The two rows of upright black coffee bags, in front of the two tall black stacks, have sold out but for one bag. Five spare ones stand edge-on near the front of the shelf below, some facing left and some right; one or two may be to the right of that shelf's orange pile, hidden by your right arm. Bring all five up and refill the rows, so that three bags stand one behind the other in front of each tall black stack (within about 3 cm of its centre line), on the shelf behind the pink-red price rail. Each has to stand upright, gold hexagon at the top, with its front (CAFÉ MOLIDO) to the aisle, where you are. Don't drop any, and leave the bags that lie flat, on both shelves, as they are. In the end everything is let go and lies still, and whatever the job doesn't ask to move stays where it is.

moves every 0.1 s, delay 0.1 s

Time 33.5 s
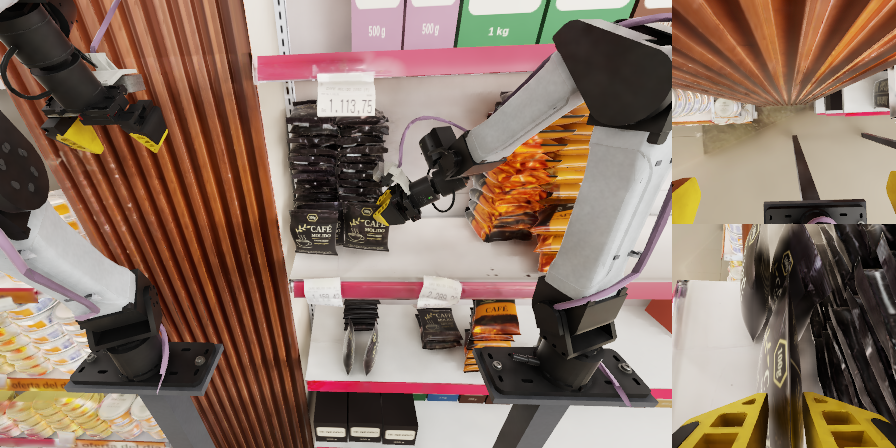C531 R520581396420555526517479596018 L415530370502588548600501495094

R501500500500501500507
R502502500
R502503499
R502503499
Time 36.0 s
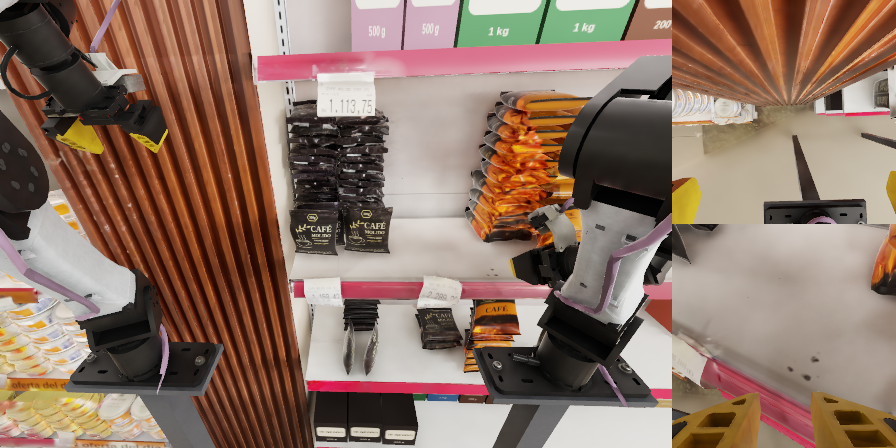C531 R587593361465554576592505539026 L415530370502588548600501495094

R562521477495530503500
R572522477494530503500
R577527478494525500500
R578532480495520496500
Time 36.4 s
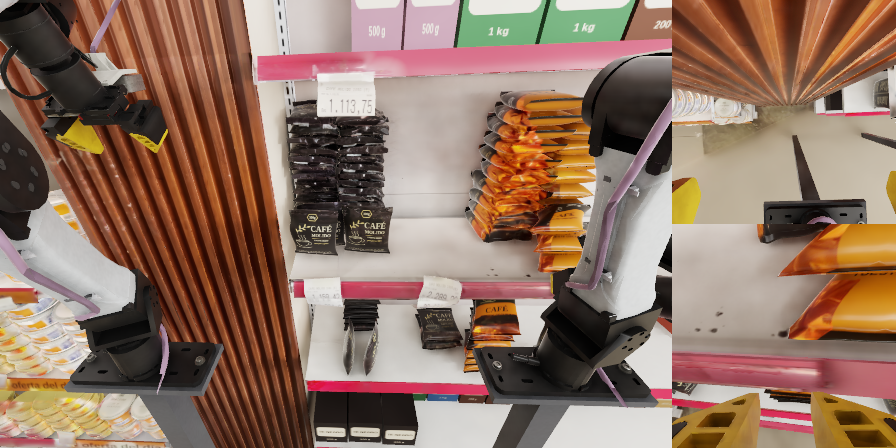C531 R608600353490556582599512504026 L415530370502588548600501495094

R565542482495515497500
R555549483495512497500
R545554484496510497500
R540558485496509496500
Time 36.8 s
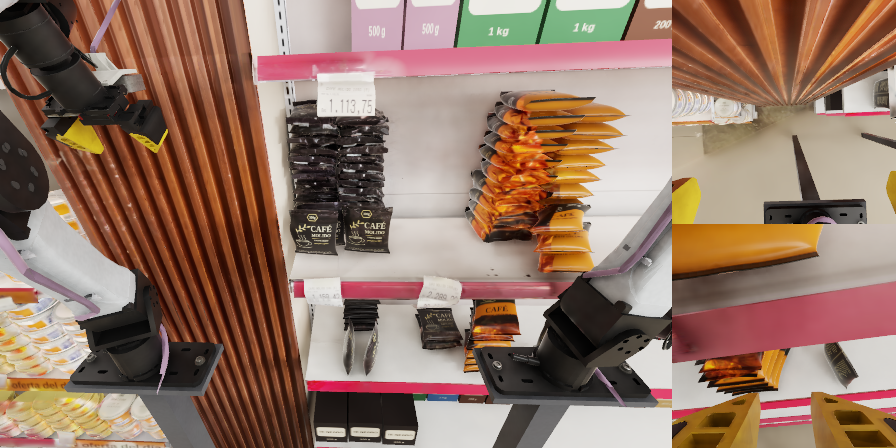C531 R627613348504559581599511487026 L415530370502588548600501495094

R534562487496508495500
R531564489496507494500
R528565494495506492500
R526565497495505490500
